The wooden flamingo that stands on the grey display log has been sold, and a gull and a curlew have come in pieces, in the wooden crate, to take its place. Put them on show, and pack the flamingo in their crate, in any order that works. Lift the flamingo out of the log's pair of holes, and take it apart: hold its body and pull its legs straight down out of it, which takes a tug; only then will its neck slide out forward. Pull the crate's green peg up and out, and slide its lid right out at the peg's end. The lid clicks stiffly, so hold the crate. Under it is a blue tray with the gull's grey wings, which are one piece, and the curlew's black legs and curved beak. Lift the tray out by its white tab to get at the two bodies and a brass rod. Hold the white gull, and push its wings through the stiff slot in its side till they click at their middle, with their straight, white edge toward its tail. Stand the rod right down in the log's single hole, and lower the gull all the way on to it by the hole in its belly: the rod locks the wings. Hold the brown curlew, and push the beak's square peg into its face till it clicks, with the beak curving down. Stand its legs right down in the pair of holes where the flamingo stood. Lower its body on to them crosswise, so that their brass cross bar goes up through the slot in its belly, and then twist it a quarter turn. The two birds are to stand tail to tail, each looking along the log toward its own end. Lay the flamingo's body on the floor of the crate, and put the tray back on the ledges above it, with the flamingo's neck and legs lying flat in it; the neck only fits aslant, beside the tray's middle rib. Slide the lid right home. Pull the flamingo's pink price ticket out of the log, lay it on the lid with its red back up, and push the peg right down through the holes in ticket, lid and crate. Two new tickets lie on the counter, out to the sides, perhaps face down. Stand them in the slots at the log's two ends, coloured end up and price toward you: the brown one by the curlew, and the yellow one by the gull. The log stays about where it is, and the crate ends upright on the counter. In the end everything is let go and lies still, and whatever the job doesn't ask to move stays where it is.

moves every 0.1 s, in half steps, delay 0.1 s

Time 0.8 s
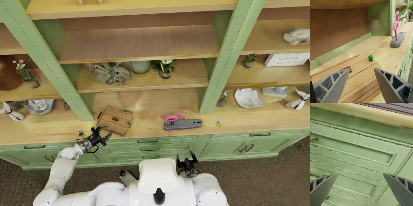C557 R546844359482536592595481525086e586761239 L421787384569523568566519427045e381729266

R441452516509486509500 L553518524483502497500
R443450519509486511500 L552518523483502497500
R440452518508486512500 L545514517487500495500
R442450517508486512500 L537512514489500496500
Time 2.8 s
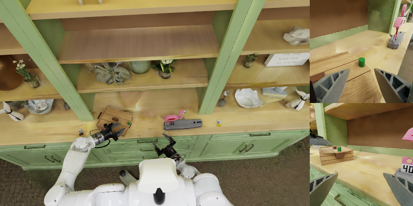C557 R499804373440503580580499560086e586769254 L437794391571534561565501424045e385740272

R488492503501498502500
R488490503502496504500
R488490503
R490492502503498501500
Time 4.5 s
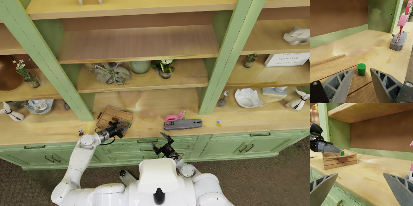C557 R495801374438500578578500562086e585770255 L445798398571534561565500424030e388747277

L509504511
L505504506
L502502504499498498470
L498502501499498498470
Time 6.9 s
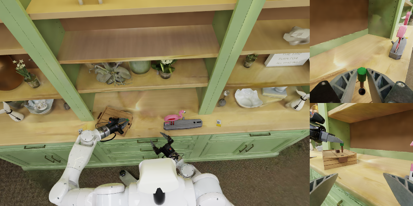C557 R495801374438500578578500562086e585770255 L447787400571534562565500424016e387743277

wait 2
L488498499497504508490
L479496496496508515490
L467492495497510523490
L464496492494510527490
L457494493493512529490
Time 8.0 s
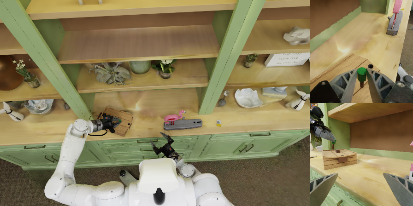C557 R495801374438500578578500562086e585770255 L433785397563562546550514414016e384735284

L452488495493514534490
L458488495495514533490
L455492494493514534490
L456498491492516532490
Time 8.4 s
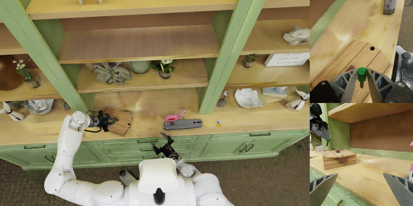C557 R495801374438500578578500562086e585770255 L423783395550579537536520409016e384731289

L456504491492514532490
L457516487493514534490
L460522483493514534490
L460534479493514534490e495476504
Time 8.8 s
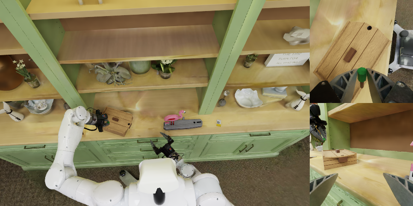C557 R495801374438500578578500562086e585770255 L413784392532590529522522405016e385728294

L461542476493514534490e495476498
L452546471492514536490
L455546472492514536490
L456548471492514536490
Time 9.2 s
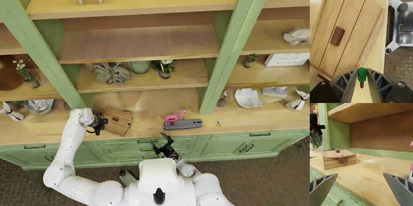C557 R495801374438500578578500562086e585770255 L403792388511597523508522403016e385725294

L456548471493514534490
L455548472491512533490
L454548477488510532490e503492512
L476532487491508519490e504488514
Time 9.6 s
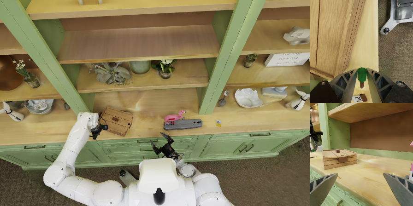C557 R495801374438500578578500562086e585770255 L394801383489598517495517402016e385725294

L476524495492506517490
L471522500490504518490
L476526495490504516490
L487518499493504510490
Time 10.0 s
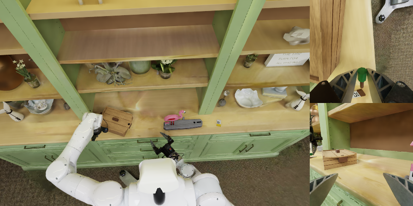C557 R495801374438500578578500562086e585770255 L388806382477596512489510401016e386724298

L488514499494502507490
L487514501494502507490e507488521
L487514501493502508490e508484523
L486510502493502508490
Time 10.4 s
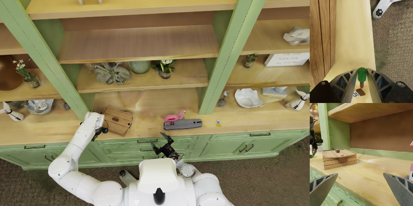C557 R495801374438500578578500562086e585770255 L385809382472596509488505401016e388724301

L492508501496502506490
L491508500496500506490
L489510500494500505490
L492508501495500504490e509488520
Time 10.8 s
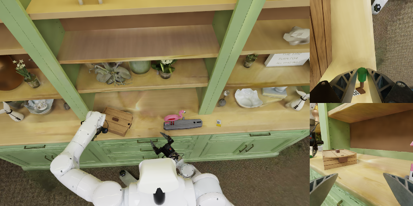C557 R495801374438500578578500562086e585770255 L383810382468595506487502401016e389723304

L496504502e505486511
hold
hold
hold
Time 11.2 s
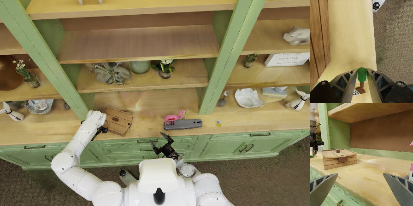C557 R495801374438500578578500562086e585770255 L382811382467594504487500401016e390722305

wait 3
L500508500
L500514500
L501516497
L501516497
L499516498
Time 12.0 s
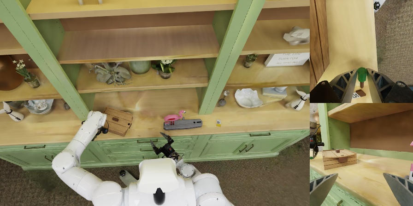C557 R495801374438500578578500562086e585770255 L382813382466594505487500401016e390722306

L499516498e503488507
L499512498e503484507
L497504499
L499504498
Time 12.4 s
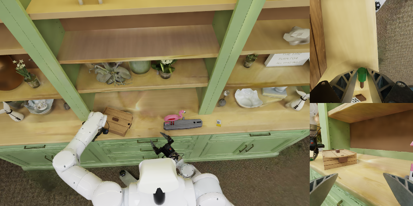C557 R495801374438500578578500562086e585770255 L382816382467594505487500401016e391721307

hold
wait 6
L499502498497500499514
L499502498497500499514
L501502497500500500512
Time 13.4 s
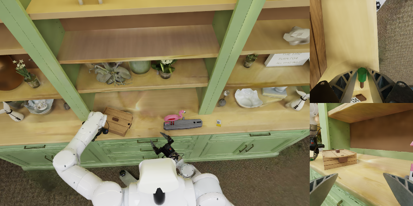C557 R495801374438500578578500562086e585770255 L382816383467594504487500401027e391721307

hold
hold
hold
hold
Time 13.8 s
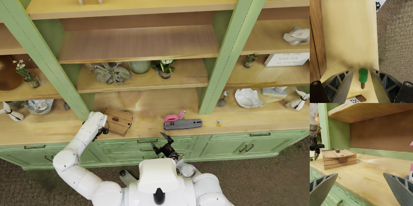C557 R495801374438500578578500562086e585770255 L382816382467594504487500401029e391721307

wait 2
L504488498
L508474499
L513460501501498497500
L519454503503496497500
L521452504507492492500
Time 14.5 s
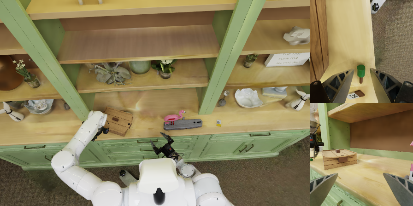C557 R495801374438500578578500562086e585770255 L384811381467594504488500401029e390719306

L525452502510488489500e488468483
L522458501513480485528e486470478
L519466503515478484528
L520474500516476482517
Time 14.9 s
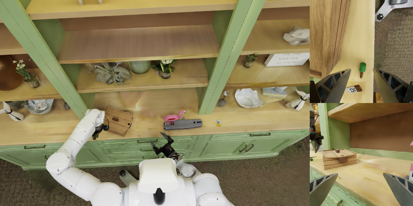C557 R495801374438500578578500562086e585770255 L389803382475596508500508400048e387715303

L521474502520474480500
L521476502520474480500
L519480498517474479500
L520480500517474479500
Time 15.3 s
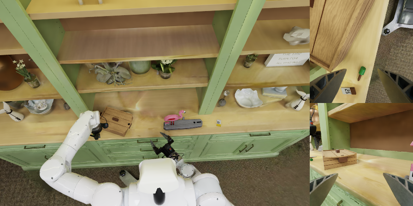C557 R495801374438500578578500562086e585770255 L393799382486598516520519404057e384714295

L518478501518474481500
L520478500520474480500
L520478500519474478500
L518482501517474479500
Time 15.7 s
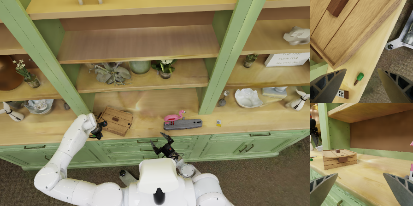C557 R495801374438500578578500562086e585770255 L398795382496596527542527413057e381714287

L520482504517474479500
L523488507516476477500
L520490511518478477500
L520496515517480475500
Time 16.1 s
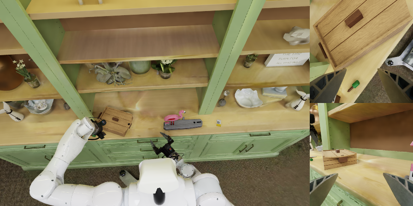C557 R495801374438500578578500562086e585770255 L402792383505592539561528426057e380714279

L522498519516480473500
L523500522516480473500
L524500524516482473500
L523502522516482473500
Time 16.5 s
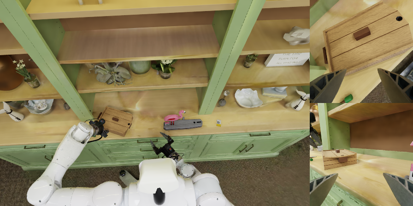C557 R495801374438500578578500562086e585770255 L408791389517583554577522441057e379714274

L521504523516480473500
L522508521516480473500
L522506519515482476500
L512506508509490485500
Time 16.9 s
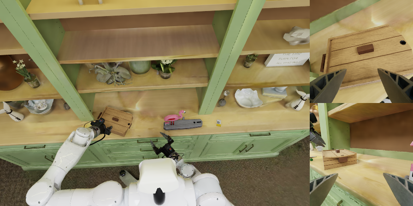C557 R495801374438500578578500562086e585770255 L412791394523572565587514453057e379714271

L512504508507492486500
L513502514510490484500
L514506511509490485500
L511506504505494491500
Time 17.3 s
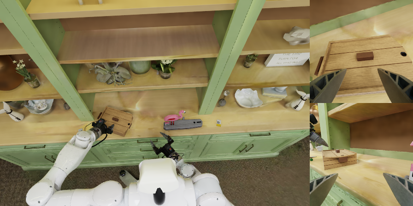C557 R495801374438500578578500562086e585770255 L415792396526564572592506461057e379715271

L510502507505496491500
L511500510506494489500
L509502509506492489500
L510502507505494491500
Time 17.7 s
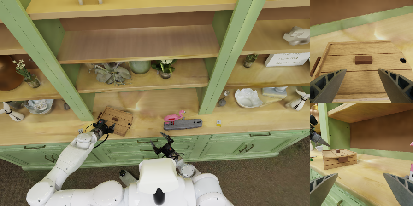C557 R495801374438500578578500562086e585770255 L416792398527560575594502465057e379715271

L510502507504496494500
L509502505
L505500502
hold
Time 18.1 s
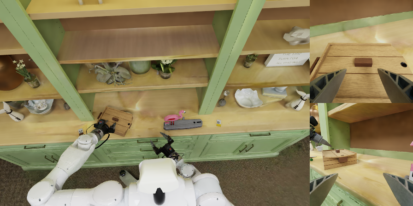C557 R495801374438500578578500562086e585770255 L417792399527558577595500468057e379715272

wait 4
L506504508
L509510516
L509518525
L509522529
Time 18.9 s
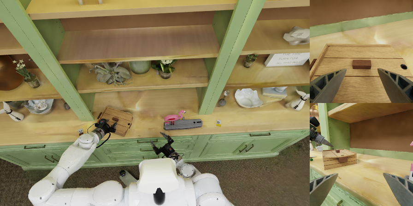C557 R495801374438500578578500562086e585770255 L419793401527557577594500467057e379717274

L506516519
L505514515
L503514516
L505516515
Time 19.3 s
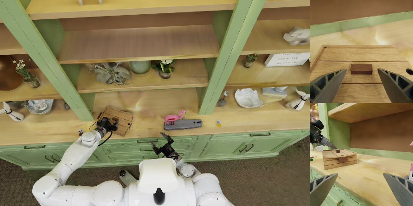C557 R495801374438500578578500562086e585770255 L420796405527557577594499467057e380719278

L503512512
L500512511
L500510511
L500512511
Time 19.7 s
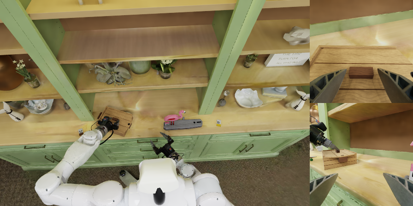C557 R495801374438500578578500562086e585770255 L421798407527557577594499467057e380721281

L499508507
L500506504
L499506503
L499504503500500500460
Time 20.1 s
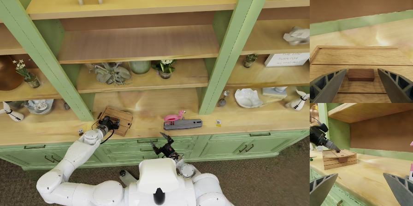C557 R495801374438500578578500562086e585770255 L422799409527557577594499467057e381722282

L496504502500500500460
L497504499498500501460
L499502498498500501460
L499502498498500501460
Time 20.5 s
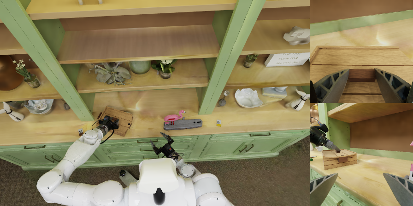C557 R495801374438500578578500562086e585770255 L421799409527557577594499467044e381722283

L499504498500500500460
hold
hold
hold
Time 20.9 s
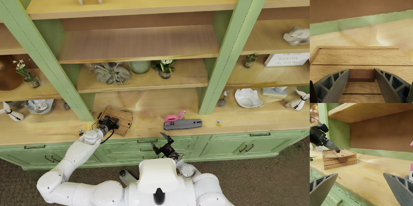C557 R495801374438500578578500562086e585770255 L421799409527557578595499467044e381722283

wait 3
L506502499498504501490
L512502501498506501490
L525500502500512500490
L538500502500516500490
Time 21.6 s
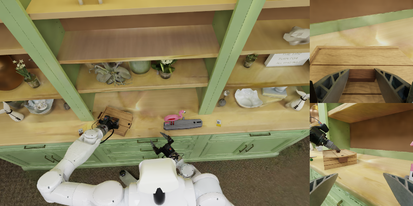C557 R495801374438500578578500562086e585770255 L423799410530557576593500464044e381722284

L550500504500520500490
L560500506500524500490
L564502506500526500490
L567502507499528498490
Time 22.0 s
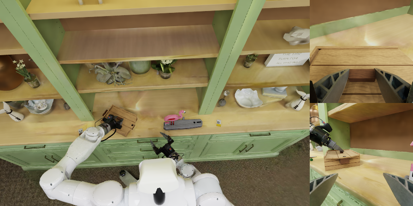C557 R495801374438500578578500562086e585770255 L431799411539557572588501452044e382723287

L569502506499528498490
L569500508500528500490
L571502507498530501490
L571502507497530499490
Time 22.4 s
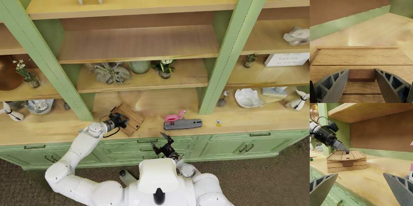C557 R495801374438500578578500562086e585770255 L444799412552557563577501436044e385726295

L564500506499526498490
L555502506500522500490
L541502503500516500490
L536502501500514500490
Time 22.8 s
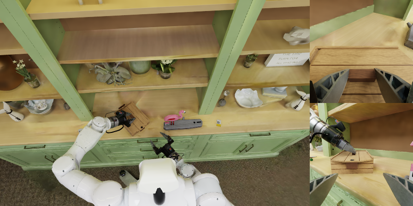C557 R495801374438500578578500562086e585770255 L454799414562557553565500424044e389727302

L531502501500512500490
L529502500500512500490
L524502500500510500490
L517502499500506500490
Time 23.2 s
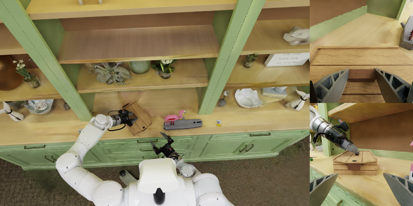C557 R495801374438500578578500562086e585770255 L459799414566557549559501419044e392728306

L517502499500506500490
L519502498499508498490
L522504499498508501490
L517504499
